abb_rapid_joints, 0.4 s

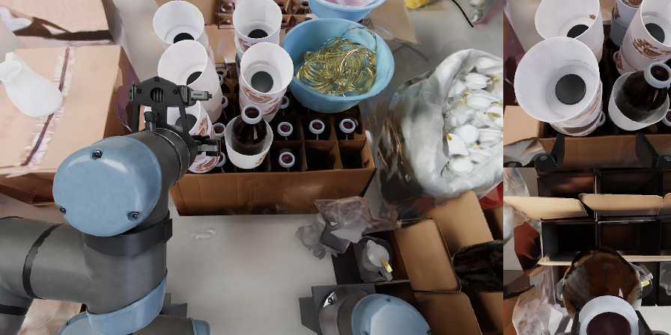R joints -136 -61 -123 -86 90 41, 100 -557 649, 0 1 -100, -100 -4 0, 48. L joints -99 -52 -136 -44 94 -5, 347 92 706, 62 -3 -78, -5 -100 0, 69. Camera 75 -9 1151, 42 -4 -90, -4 -100 2
T_ROB_R: MoveAbsJ [-136.2,-60.7,-123.1,-86.5,90.1,41.4], vmax, fine, tool0;
T_ROB_R: g_MoveTo 48.0;
T_ROB_L: MoveAbsJ [-98.6,-51.5,-136.2,-44.3,93.9,-4.6], vmax, fine, tool0;
T_ROB_L: g_MoveTo 69.5;

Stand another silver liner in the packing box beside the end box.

T_ROB_R: MoveAbsJ [-145.4,-64.8,-121.0,-85.0,90.6,32.3], vmax, fine, tool0;
T_ROB_R: g_MoveTo 8.2;
T_ROB_L: g_MoveTo 70.3;
